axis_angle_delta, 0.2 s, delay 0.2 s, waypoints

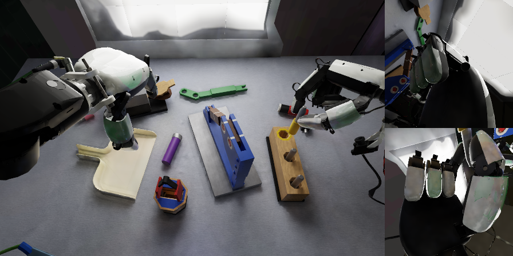R 441 -169 134, -18 97 -13, -98 -18 -2, 10, tips 47 89 66, 47 53 70, 23 73 8, 36 71 -7, 49 71 -22. L 441 142 149, 2 -43 -90, 95 -28 15, 95, tips 20 -133 77, 22 -11 83, 18 -73 13, 35 -70 1, 50 -70 -13. Camera 166 30 500, 57 2 -82, -2 -100 -4

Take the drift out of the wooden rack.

right position: -2.3 -1.6 -0.1; rotation: -0.83 -0.53 0.18 8.1; gripper: 0.0; thumb: 0.0 0.0 0.0
